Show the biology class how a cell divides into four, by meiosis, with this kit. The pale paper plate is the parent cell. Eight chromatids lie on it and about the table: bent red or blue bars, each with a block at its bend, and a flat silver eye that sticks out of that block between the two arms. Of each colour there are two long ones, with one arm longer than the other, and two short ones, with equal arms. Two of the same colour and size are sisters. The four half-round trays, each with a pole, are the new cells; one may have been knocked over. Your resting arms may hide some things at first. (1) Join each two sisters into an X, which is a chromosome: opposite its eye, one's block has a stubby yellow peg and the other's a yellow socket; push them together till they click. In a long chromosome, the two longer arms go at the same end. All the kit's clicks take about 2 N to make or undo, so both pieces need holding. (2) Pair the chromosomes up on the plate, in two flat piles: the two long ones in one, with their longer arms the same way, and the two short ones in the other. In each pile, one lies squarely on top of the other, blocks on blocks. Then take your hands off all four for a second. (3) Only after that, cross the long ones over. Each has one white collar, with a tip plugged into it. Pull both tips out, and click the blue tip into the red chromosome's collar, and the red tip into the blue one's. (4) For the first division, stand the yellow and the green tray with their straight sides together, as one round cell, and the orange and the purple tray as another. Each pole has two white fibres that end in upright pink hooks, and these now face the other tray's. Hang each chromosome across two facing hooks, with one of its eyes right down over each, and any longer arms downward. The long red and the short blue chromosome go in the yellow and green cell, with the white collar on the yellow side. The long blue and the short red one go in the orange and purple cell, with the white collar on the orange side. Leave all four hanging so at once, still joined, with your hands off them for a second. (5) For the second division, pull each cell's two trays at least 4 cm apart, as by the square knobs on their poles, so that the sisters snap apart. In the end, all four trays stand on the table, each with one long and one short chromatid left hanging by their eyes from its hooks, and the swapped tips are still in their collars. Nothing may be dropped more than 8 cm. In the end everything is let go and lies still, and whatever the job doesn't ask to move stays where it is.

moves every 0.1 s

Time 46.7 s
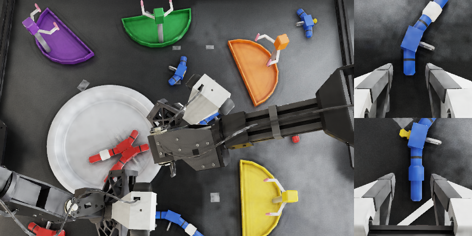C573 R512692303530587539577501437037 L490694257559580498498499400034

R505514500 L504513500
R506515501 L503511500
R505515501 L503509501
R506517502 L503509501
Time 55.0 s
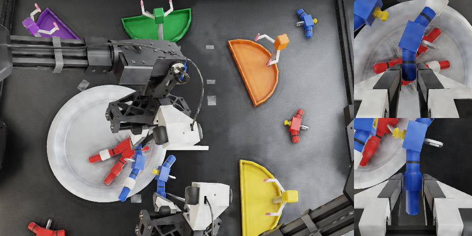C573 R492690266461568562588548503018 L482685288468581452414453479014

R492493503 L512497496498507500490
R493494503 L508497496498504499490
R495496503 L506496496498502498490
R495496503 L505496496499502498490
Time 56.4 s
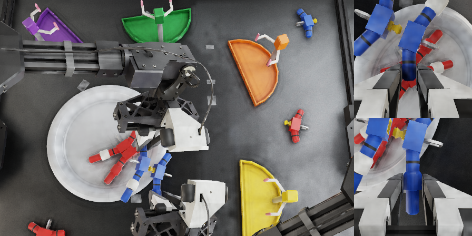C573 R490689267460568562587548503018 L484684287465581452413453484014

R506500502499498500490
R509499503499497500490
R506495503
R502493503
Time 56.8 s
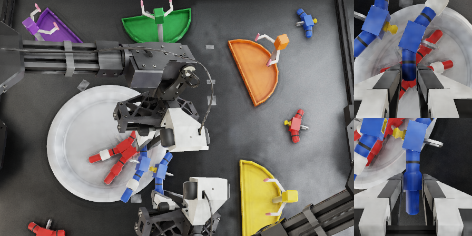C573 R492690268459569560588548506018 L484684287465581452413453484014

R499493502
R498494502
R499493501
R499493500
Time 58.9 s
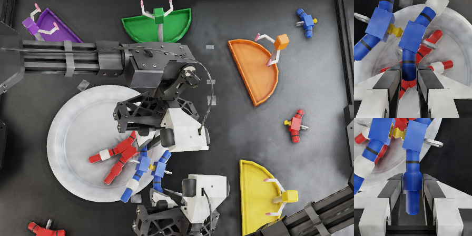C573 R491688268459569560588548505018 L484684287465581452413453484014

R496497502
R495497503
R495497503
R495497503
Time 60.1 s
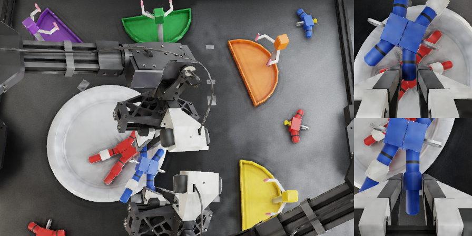C573 R488685269459570559588548504018 L484684287465580452413453484014

R496500504
R496501503
R496500503
R496499502
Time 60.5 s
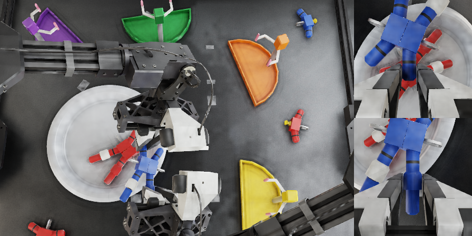C573 R487685269459569559588548504018 L484684287465581452413453484014

R497499502
R497499501
R498499501
R498499501
R499500501499500501514
R502501501500500500510
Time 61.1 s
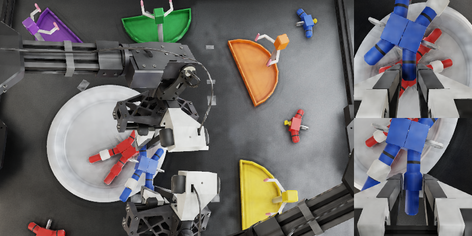C573 R487685269458569560587548505024 L484684287465581453413453484014

R502501501500500500507
R505503500
R507500497
R508497494
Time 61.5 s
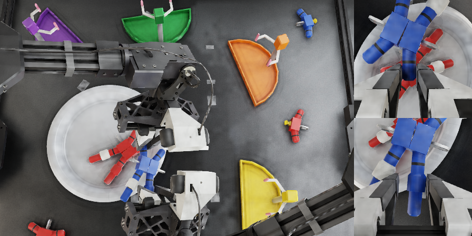C573 R486685269458568560587549506028 L485684287465581453413453484014

R512492489
R515485483
R517479480498499500506 L500501501499502499490
R517477477498497500506 L499501502498503497490
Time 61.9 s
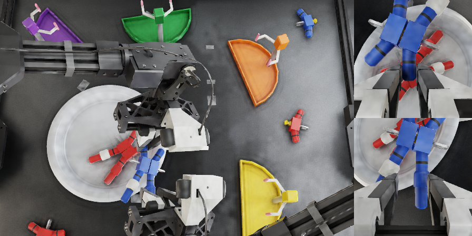C573 R488679267457567561587550506031 L485684287466581452413454485014

R518472484500492499500 L499503503498505497490
R520469491502487498500 L499502503498505497490
R518476495502489497500 L498501503499504498490
R517475497502488498500 L498502504499503498490
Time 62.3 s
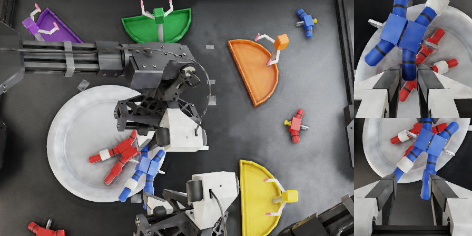C573 R491667265450565557585549519033 L485684287466581452410457490014

R518473498503486497500 L498502505499503498490
R517474497502486498500 L498502505499503498490
R518473498502486498500 L498502505499503498490
R518472499503485497500 L498501506499504498490
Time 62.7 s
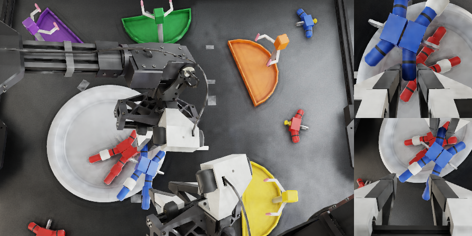C573 R494655267441563551581547536033 L485685287467581452409459494014

R517475499503486497500 L498502505499504498490
R518476501503486497500 L498502506499503498490
R519475503503485497500 L498503506499503498490
R518479503502487498500 L498502506499503498490
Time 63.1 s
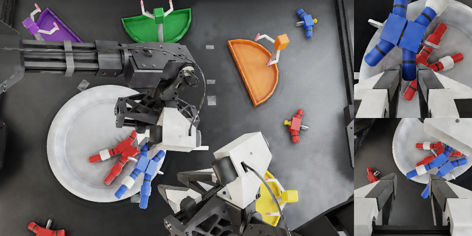C573 R498642268432560543572544553033 L485685288467581452408462499014

R521482507502487497500 L497502506499503498490
R525483509503485496500 L498502506498504498490
R523486509502487497500 L498501506499503498490
R527490511501487497500 L497502506499503498490
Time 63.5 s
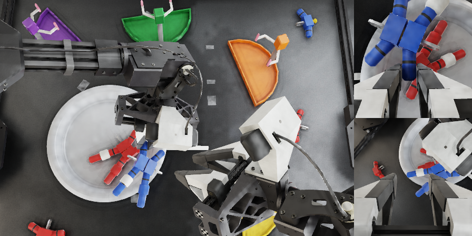C573 R505631272426558534562540568033 L485686288467582452407464503014

R530494512502486496500 L498502506499503498490
R528496511502487496500 L498501505499503498490
R530501513502487496500 L498502506499503498490
R532505514502485496500 L498502506499504498490
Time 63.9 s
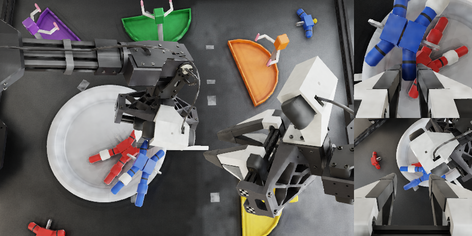C573 R514624279421557524549534580033 L485686289468582452406467507014

R529508512501487496500 L497501506499504498490
R528511511500488496500 L497502506498504498490
R530514511501486495500 L497502507498504498490
R530516513501486495500 L497503506498504498490
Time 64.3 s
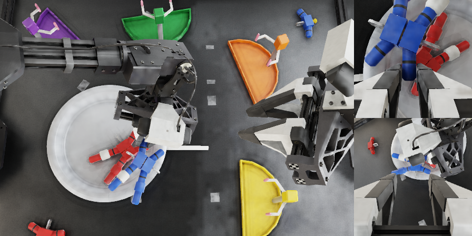C573 R525622286419557514535528590033 L485686289468582452405470513014

R528517512499488496500 L498504506499504497490
R524518509498489496500 L497504506498505497490
R521518507498490496500 L497504506498505497490
R519518505497491495500 L497503506498505498490
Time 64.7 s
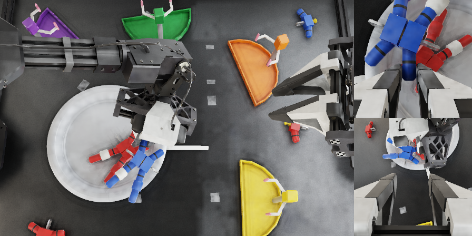C573 R534622292418557505521522595033 L484687290469582452405475519014

R518518504497491495500 L497503506498504498490
R517518504496491495500 L497503506498505498490
R516519505496492495500 L497504506498505497490
R516520505495492495500 L497505506499504497490
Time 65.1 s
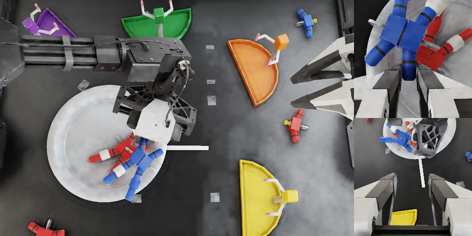C573 R542623296419559499510516598033 L484687291469582452406479526014

R516520505495491495500 L497505506499504498490
R517522506494491495500 L497503506498505498490
R516522507494490496500 L497503506498505498490
R517525507494489496500 L496504507498505498490
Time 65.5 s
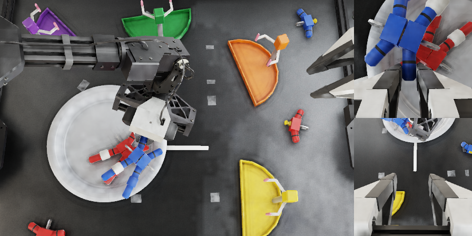C573 R550627301422562492497510599033 L484688291470582452407484532014

R518526508494488497500 L497505507498505497490
R518531508494486497500 L497505506498504498490
R517535509493485497500 L497505506499504498490
R509527504491490498500 L496505505499503499490
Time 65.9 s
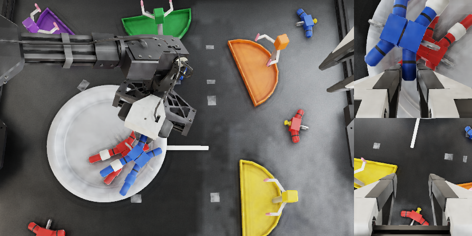C573 R558636306428567482481505598033 L484688292470583452408489537014

R506528502491490499500 L496504505499503499490
R505533502493487500500 L496504505499503499490
R505533503493489500500 L497504505499503499490
R504535503493489500500 L497504506499503499490
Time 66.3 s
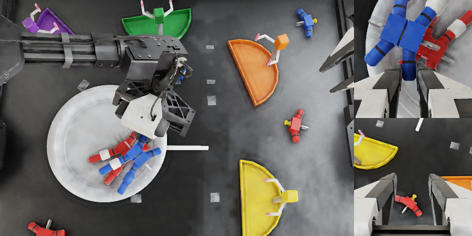C573 R562645309433569473465503594033 L484689293471583452409491541014

R503539501494486500500 L496504506499503499490
R502537500493488500500 L496504505499503499490
R502538499494489500500 L496504506499503499490
R502541499495488499500 L497504505498503499490
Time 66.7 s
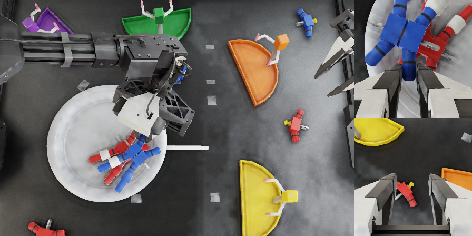C573 R565657311441571463448501585033 L484689293471583452411495545014

R501538498495489499500 L496504505498503500490
R501539497494489499500 L497505505499503499490
R502542497495487500500 L497505505499503499490
R501539496495489500500 L496506504499503500490
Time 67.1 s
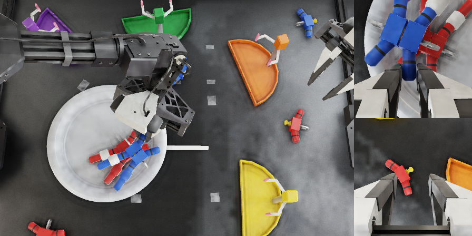C573 R568670313449574455433498574033 L484690294472583452412498548014

R502539495495490499500 L495506505498503500490
R502538494496490499500 L496507505
R501535492495491499500 L496507505499502500490
R500529491495492499500 L496507503
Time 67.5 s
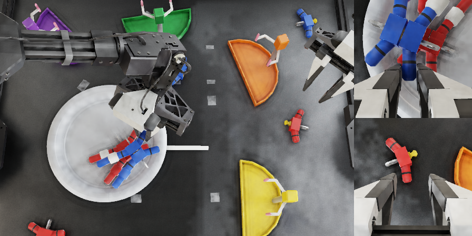C573 R570681315457576451423497564033 L484690294472583452414500551014

R499524491495494499500 L496508503
R498520491495496499500 L496507503
R497516492496498500500 L496507503
R496511491495499500500 L496506503
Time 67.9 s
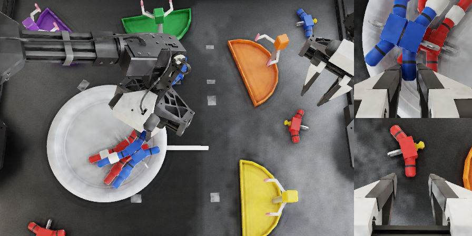C573 R571688315463577448417497556033 L484691294472583452414501551014

R496509491495500500500 L496506503
R496509491495499500500 L496507502
R496510491495499500500 L496507503
R496510491495499500500 L495507502
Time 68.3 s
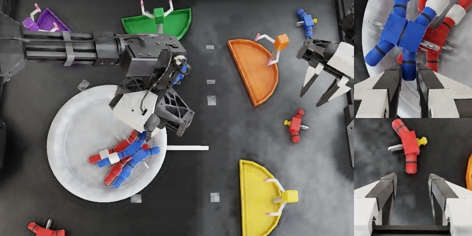C573 R572690315465577447415497552033 L484691294472583452414501551014

R497510491495500500500 L495507502
R496507490495501500500 L496506503
R495504490495502500500 L496505503
R495503489494503500500 L496505503
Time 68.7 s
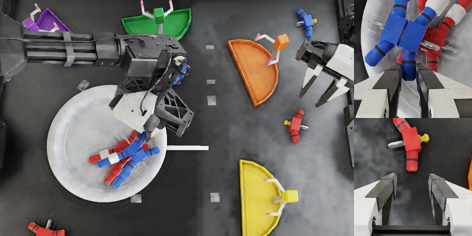C573 R572692315466578447414497551033 L484692294472583452414500551014

R495503489494503500500 L496505503
R495502490494503500500 L497503502
R495502490495503500500 L498502502
R496501491496502500500 L498501501
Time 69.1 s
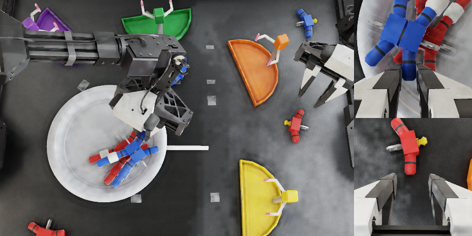C573 R571692315465577446414497552033 L483693295471583452414500551014

R499501492496501499500
R501501494497501499500
R501501496
R501501498
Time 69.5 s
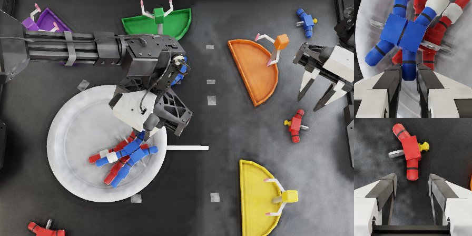C573 R571692313465575444415499552033 L483693295471583452414499551014

hold
hold
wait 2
L495500503
L490501506500501500490
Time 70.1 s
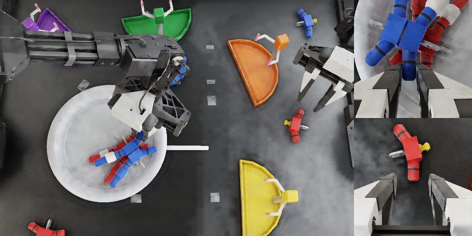C573 R571692313465575444415499553033 L482694295470582452414499552014

L493499506
L494497506
L494496505501501498490
L495494505
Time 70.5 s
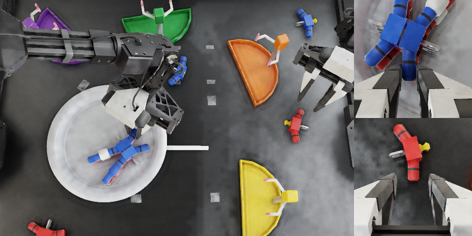C573 R571692313465575444415499553033 L478695297468582452415498553014

L497494505
L501495503
L503496501
L504497500
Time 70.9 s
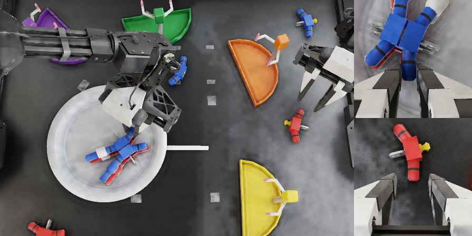C573 R571692313465575444415500553033 L477695297468582452415498553014

L504499500
L503501500
L503501500
L502501499
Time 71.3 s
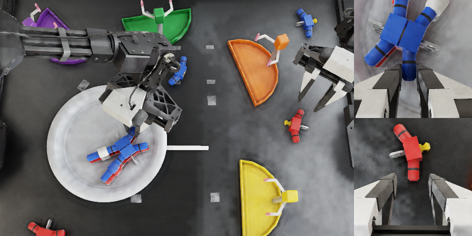C573 R571692313465575444415500552033 L478696298469583453415499553014

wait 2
L502499499
hold
L501501499
hold
L501500499500500500514
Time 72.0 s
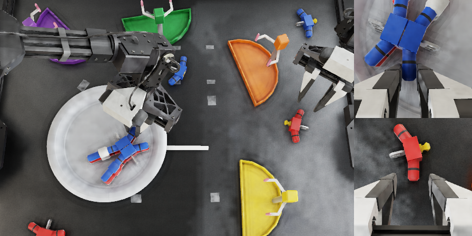C573 R571692313465575444415500552033 L478696298470583453415499553015

L501501499499500500511
L500501499500500500508
hold
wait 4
L501492502
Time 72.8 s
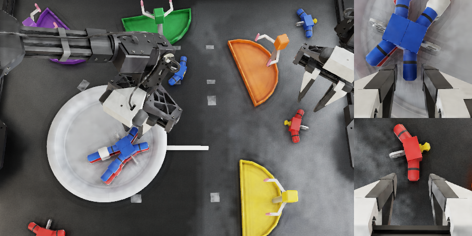C573 R571692313465575444415500552033 L478696298470583452415499553024

L502483503
L504473504499497497500
L508464506498494493500
L511461505497488488500
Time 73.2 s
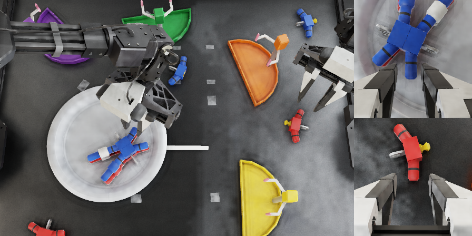C573 R571692313465575444415500552033 L479689298474582450413503550024

L511463504496484486500
L511465500496483485500
L510467497496482484500
L511466495495482484500
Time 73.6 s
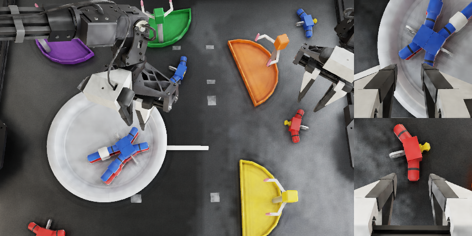C573 R571692313465575444415500552033 L483679297498582443408521532024

L512466496495482484500
L512466495495483484500
L512465494495483484500
L513464493495482484500
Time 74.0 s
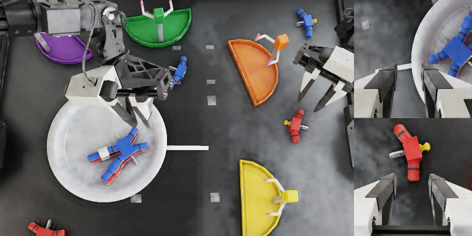C573 R571692313465575444415500552033 L486668294525577441409539512024

L513464493494482484500
L513463491494482484500
L510463489493483484500
L505462483493483484500
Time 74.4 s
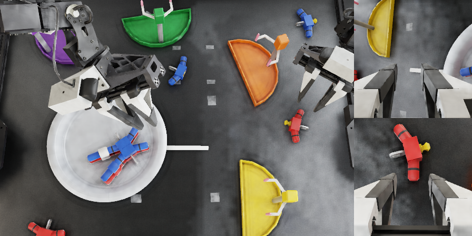C573 R571692313465575444415500552033 L490656291550565443417556491024

L501463476491484485500
L493468470490485487500
L487474468489486490500
L488482475491489493500
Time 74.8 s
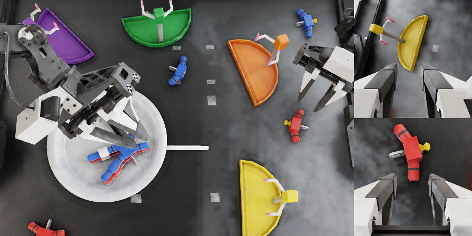C573 R571692313465575444415500552033 L487645281568551447430565472024

L484489476490490495500
L480492475489490496500
L477494472489490496500
L474498471488492498500
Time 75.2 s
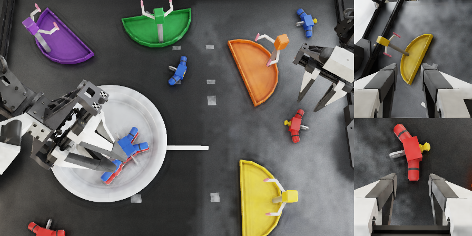C573 R571692313465575444415500552033 L480642273576541449437566459024

L473503472487492500500
L471506473487493501500
L482505482491495501500
L481510484492496504500
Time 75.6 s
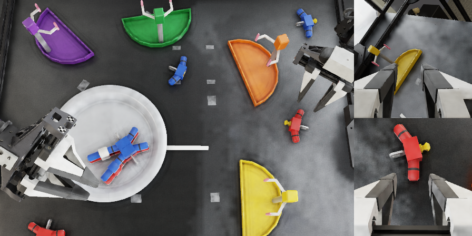C573 R571692313465575444415500552033 L470642263580533450441560445024

L478515484491496506500
L471519478489496508500
L480514484492497506500
L481519487493497508500
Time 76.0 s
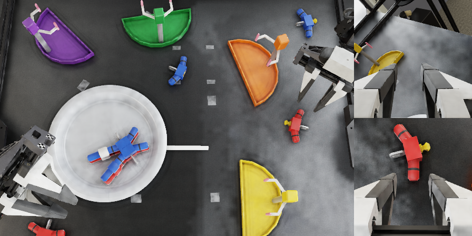C573 R571692313465575444415500552033 L461646257580532449440550437024

L479525489493497511500
L474530485492498514500
L473534487493497516500
L474536491494496518500
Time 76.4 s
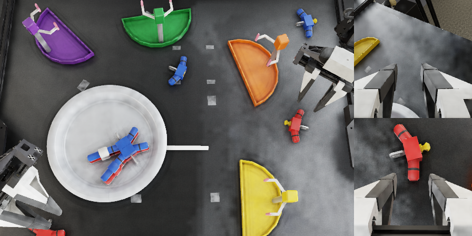C573 R571692313465575444415500552033 L453655253577539449436536432024

L479532494496496516500
L481534496499495517500
L480538497500495519500
L484531497501496516500
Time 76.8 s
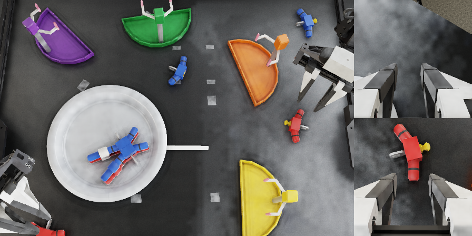C573 R571692313465575444415500552033 L445665251571551451434521428024

L484532499502496517500
L483536500504494520500
L479540499505494522500
L479539498506494523500
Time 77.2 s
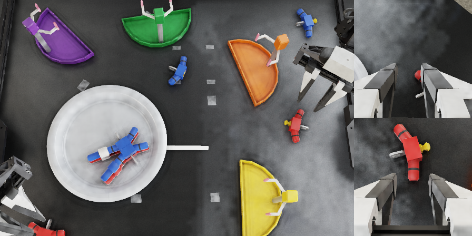C573 R571692313465575444415500552033 L439676251561567457436509424024

L481536499508494523500
L484529498508494520500
L490519497505496514500
L492516497505496511500
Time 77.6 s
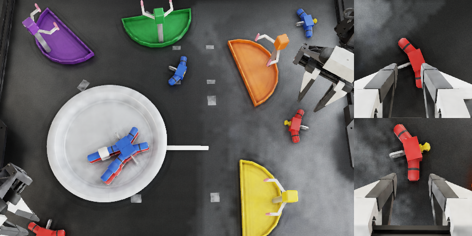C573 R571692313465575444415500552033 L433685251547581466440501420024

L494514498506496510500
L494514497506497510500
L496512497505498508500
L498507498503499505500
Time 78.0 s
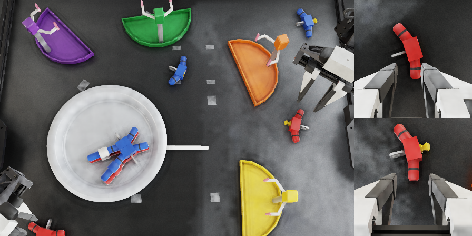C573 R571692313465575444415500552033 L431690251540588472444499417024

L499506498503499504500
L498507498504499505500
L498508497504499505500
L497508497504498506500
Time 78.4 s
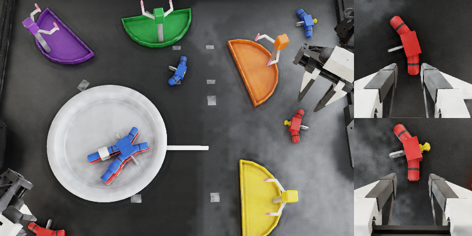C573 R571692313465575444415500552033 L429692251535591476445499416024

L498507498503498505500
L500504498502499503500
L501503499
L502502499
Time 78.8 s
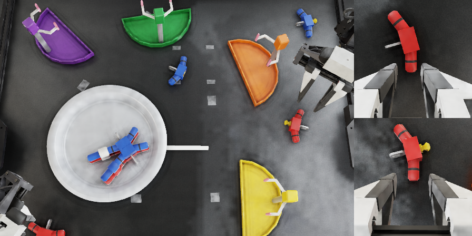C573 R571692313465575444415500552033 L428693251532592478447498415024

L502502498
L502501498
L501500498
hold
